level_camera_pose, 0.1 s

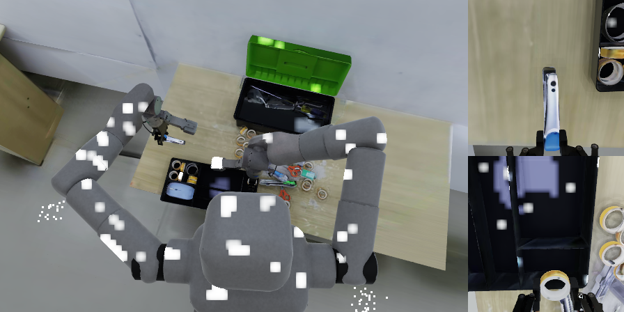R 52 1141 305, -1 100 0, 20 0 98, 33. L -289 1117 483, 1 100 0, -20 0 -98, 18. Camera 1211, -1 94 33, 100 2 0
R513785326499600500520500598033 L428779371501600500480500402018

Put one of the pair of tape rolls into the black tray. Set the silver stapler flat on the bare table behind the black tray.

R511790327500600501519500598020 L427783377500600501480501402005
